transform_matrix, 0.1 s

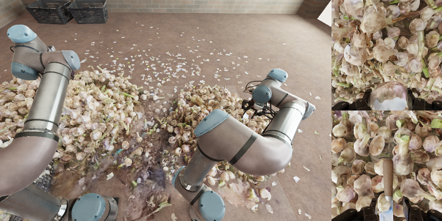R 479 -595 237, -1 0 -100, 57 82 0, 45. L 615 497 432, 38 8 -92, 15 98 14, 59. Camera -67 -54 964, 63 -2 -78, -2 -100 1
right matrix: -0.819 0.574 -0.007 0.479 0.574 0.819 0.004 -0.595 0.008 -0.001 -1.000 0.237; gripper: 0.045
left matrix: -0.914 0.148 0.378 0.615 0.190 0.979 0.075 0.497 -0.359 0.141 -0.923 0.432; gripper: 0.059

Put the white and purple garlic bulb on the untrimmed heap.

right matrix: -0.819 0.574 -0.008 0.479 0.574 0.819 0.004 -0.595 0.009 -0.001 -1.000 0.237; gripper: 0.044
left matrix: -0.901 0.020 0.433 0.605 0.070 0.993 0.099 0.583 -0.428 0.120 -0.896 0.449; gripper: 0.018
